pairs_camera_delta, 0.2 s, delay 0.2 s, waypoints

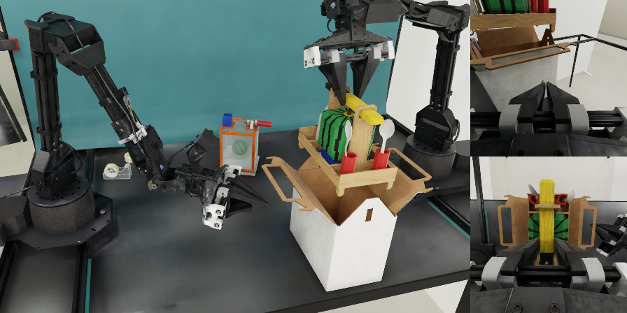R 205 -104 731, 10 99 12, -97 13 -22, 21. L 52 90 777, 97 22 -14, -23 48 -85, 0. Camera 627, 0 -87 -49

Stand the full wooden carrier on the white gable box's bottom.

R: position x=+5 y=+6 z=+1 rotation rx=-1.0 ry=+0.5 rz=+0.5 grip=-21 | L: position x=+1 y=-1 z=+0 rotation rx=+0.1 ry=-0.2 rz=+0.0
